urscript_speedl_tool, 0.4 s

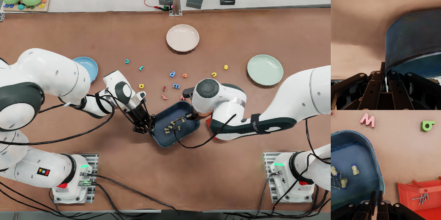R 141 924 279, 5 100 3, 97 -6 22, 8. L -85 975 212, 46 66 -59, 85 -14 50, 5. Camera 1034, -2 94 33, 100 2 0

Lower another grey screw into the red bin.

speedl(in_tool([0.029, -0.103, 0.012, 0.11, 0.00, 0.15]), a=5) # right
rq_move(231) # right
speedl(in_tool([0.000, 0.000, 0.000, 0.00, 0.00, 0.00]), a=5) # left
rq_move(255) # left
